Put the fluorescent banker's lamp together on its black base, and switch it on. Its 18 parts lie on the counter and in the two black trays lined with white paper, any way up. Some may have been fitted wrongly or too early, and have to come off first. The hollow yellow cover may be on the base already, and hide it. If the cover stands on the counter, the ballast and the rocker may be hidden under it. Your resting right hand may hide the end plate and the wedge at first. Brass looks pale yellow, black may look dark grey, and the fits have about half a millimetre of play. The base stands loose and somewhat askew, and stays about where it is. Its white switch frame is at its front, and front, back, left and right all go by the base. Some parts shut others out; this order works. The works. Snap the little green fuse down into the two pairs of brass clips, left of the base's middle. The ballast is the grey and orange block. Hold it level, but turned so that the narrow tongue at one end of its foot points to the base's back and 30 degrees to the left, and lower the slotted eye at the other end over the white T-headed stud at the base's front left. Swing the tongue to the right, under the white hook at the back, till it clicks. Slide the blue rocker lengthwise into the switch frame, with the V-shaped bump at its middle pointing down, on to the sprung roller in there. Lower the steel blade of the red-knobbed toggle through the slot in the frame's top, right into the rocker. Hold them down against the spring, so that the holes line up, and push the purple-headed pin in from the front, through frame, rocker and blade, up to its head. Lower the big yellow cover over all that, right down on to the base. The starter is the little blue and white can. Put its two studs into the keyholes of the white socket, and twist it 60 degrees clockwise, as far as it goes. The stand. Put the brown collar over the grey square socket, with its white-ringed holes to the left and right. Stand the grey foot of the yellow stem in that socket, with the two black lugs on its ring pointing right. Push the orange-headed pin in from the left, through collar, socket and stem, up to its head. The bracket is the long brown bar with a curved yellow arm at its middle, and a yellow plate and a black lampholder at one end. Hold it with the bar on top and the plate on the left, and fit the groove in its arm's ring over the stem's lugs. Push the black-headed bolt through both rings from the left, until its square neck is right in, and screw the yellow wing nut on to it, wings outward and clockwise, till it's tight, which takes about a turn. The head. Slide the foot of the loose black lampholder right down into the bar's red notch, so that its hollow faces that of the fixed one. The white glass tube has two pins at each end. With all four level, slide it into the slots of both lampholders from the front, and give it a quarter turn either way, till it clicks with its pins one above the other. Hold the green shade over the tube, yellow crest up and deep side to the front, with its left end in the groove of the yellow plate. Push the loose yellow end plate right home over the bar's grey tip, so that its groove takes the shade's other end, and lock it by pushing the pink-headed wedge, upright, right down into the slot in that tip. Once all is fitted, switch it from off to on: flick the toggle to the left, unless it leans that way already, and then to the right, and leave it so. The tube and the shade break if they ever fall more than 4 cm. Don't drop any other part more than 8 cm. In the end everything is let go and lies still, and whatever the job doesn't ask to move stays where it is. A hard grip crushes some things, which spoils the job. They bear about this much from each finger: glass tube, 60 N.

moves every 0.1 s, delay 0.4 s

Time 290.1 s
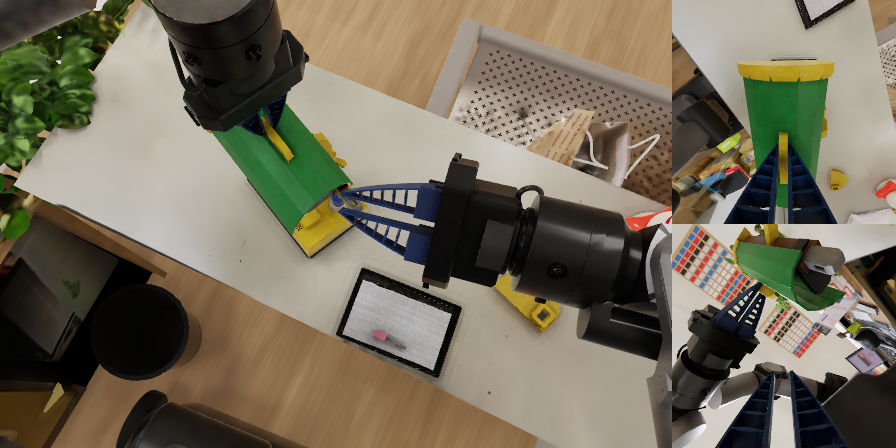C574 R504611287405515529487564424014e565599204 L483627314503600502578497563008e423568285

R532527494516494478517
R541535490520491471500
R547537491521487468500
R547539490521484467500
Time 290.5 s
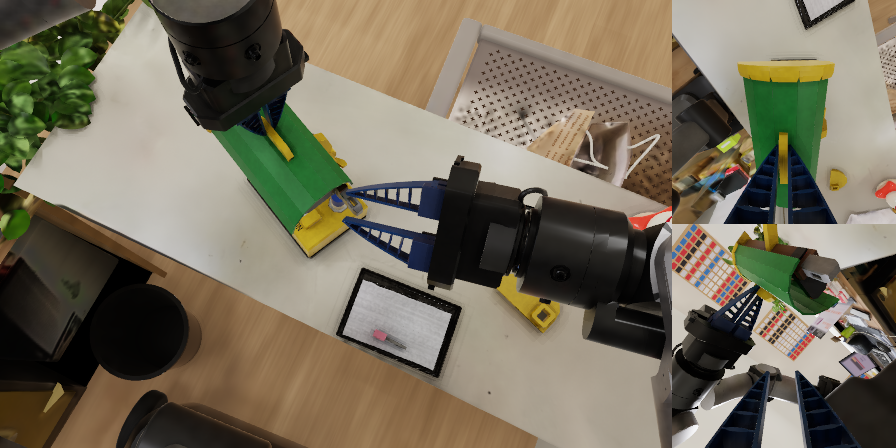C574 R507615286406522528495570429039e565597204 L483627314503600501578497563008e423568285

R546538491519481468500 Le503495497
R547539488517480469500 Le503495497
R547539489515477469500 L500499500499500500493
R548540488513475469500
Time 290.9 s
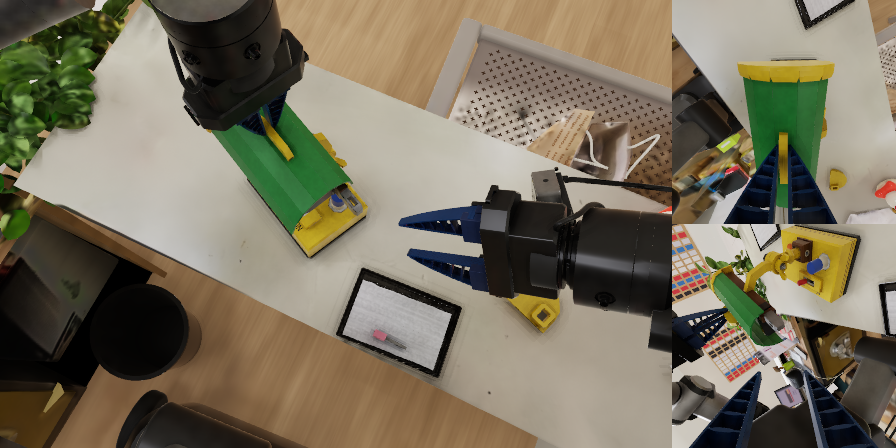C574 R526631282419554523542581458041e566594205 L483627314503600501578497563008e423568285

R546539489511472471500
R547539488508471471500
R545540489505470472500e499495502
R544540489503468473500e500496501
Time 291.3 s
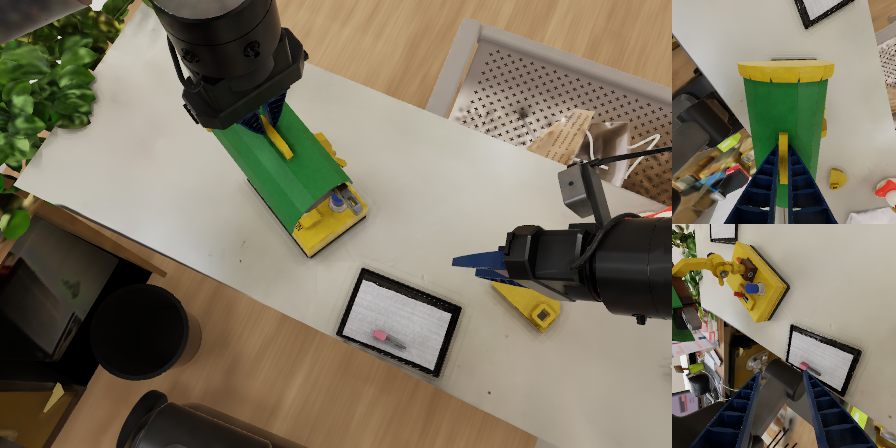C574 R546648277444581515582557498041e565591206 L483627314503600501578497563008e423567285

R542536488500470475500
R537532489498473479500
R525524493497480486500
R515518495497487491500
